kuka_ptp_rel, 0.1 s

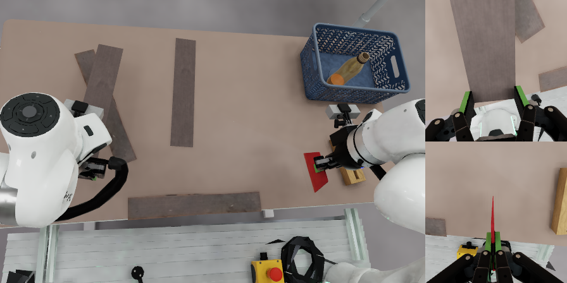R joints 39 -33 -13 -154 -5 123 26, 324 -244 124, 0 5 -100, 13 -99 -5, 4. L joints -7 -39 -3 -161 -1 121 4, 317 355 104, 0 0 -100, -16 -99 0, 64. Camera 146 208 857, 31 -21 -93, -5 -98 20

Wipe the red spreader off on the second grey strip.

R: PTP_REL {A1 1.52, A2 1.87, A3 2.33, A4 1.07, A5 1.94, A6 1.05, A7 3.02}
R: GRIP(0.0)
L: GRIP(24.5)
